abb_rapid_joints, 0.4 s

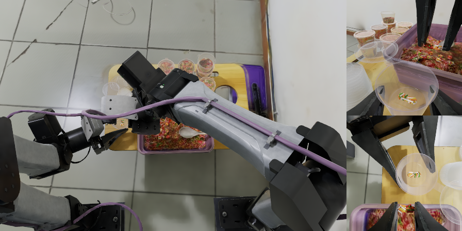R joints 45 100 72 -42 -19 -42, 238 85 124, 0 47 -89, 100 0 0, 17. L joints 16 103 14 39 78 49, 249 130 75, 40 -91 -15, -92 -40 1, 44. Camera 60 1 727, 30 -3 -95, -4 -100 2
T_ROB_R: MoveAbsJ [44.8,100.3,72.2,-41.8,-19.4,-42.0], vmax, fine, tool0;
T_ROB_R: g_MoveTo 16.9;
T_ROB_L: MoveAbsJ [15.9,102.6,13.7,38.8,78.2,49.1], vmax, fine, tool0;
T_ROB_L: g_MoveTo 44.4;

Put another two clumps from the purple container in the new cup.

T_ROB_R: MoveAbsJ [46.1,102.1,74.8,-35.3,-21.6,-36.9], vmax, fine, tool0;
T_ROB_R: g_MoveTo 12.5;
T_ROB_L: g_MoveTo 42.8;
